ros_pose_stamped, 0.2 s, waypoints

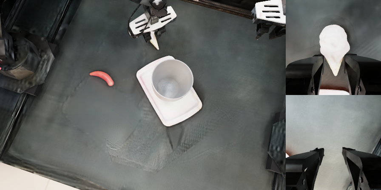R 253 -239 164, 0 0 -100, 27 -96 0, 30. L 223 80 14, 0 1 -100, 70 -72 -1, 25. Camera -151 -5 734, 23 7 -97, 30 -95 0
right_pose: {position: {x: 0.2532, y: -0.2390, z: 0.1636}, orientation: {x: -0.991, y: -0.135, z: 0.000, w: 0.001}}
right_gripper: {position: 0.0300}
left_pose: {position: {x: 0.2232, y: 0.0803, z: 0.0137}, orientation: {x: -0.927, y: -0.375, z: 0.000, w: 0.003}}
left_gripper: {position: 0.0246}

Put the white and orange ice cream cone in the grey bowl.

right_pose: {position: {x: 0.2533, y: -0.2392, z: 0.1634}, orientation: {x: -0.991, y: -0.135, z: 0.000, w: 0.001}}
right_gripper: {position: 0.0299}
left_pose: {position: {x: 0.2220, y: 0.0799, z: 0.0482}, orientation: {x: -0.929, y: -0.371, z: 0.001, w: 0.004}}
left_gripper: {position: 0.0000}
